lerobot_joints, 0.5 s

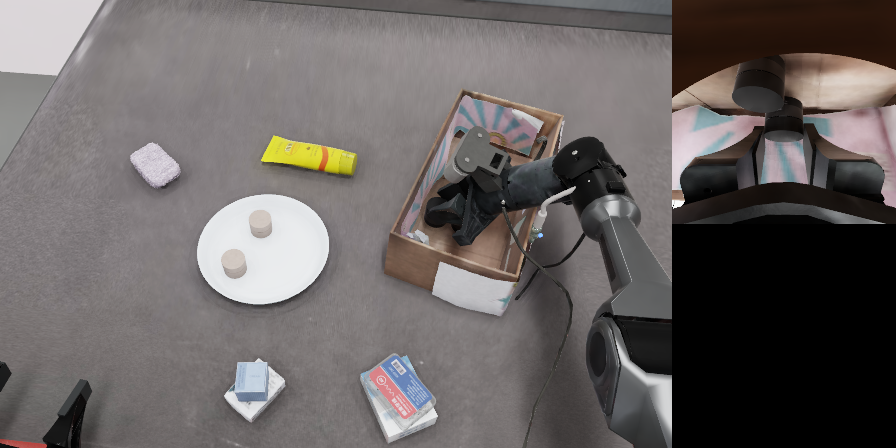R joints 0 132 -112 48 62 -87, 534 -150 52, 29 64 -71, -92 38 -3, 34. L joints -5 1 2 -10 7 14, 198 282 125, 99 -10 -8, 10 99 6, 86. Camera 11 -50 704, 59 6 -81, 10 -99 0
{"right_j1.pos": 0.0, "right_j2.pos": 132.0, "right_j3.pos": -112.5, "right_j4.pos": 47.8, "right_j5.pos": 62.5, "right_j6.pos": -86.6, "right_grip.pos": 40, "left_j1.pos": -4.5, "left_j2.pos": 0.8, "left_j3.pos": 1.9, "left_j4.pos": -9.6, "left_j5.pos": 6.7, "left_j6.pos": 14.4, "left_grip.pos": 100}

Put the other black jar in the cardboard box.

{"right_j1.pos": 0.5, "right_j2.pos": 132.3, "right_j3.pos": -110.7, "right_j4.pos": 48.1, "right_j5.pos": 63.1, "right_j6.pos": -87.8, "right_grip.pos": 53, "left_j1.pos": -4.5, "left_j2.pos": 0.8, "left_j3.pos": 1.9, "left_j4.pos": -9.6, "left_j5.pos": 6.7, "left_j6.pos": 14.4, "left_grip.pos": 100}
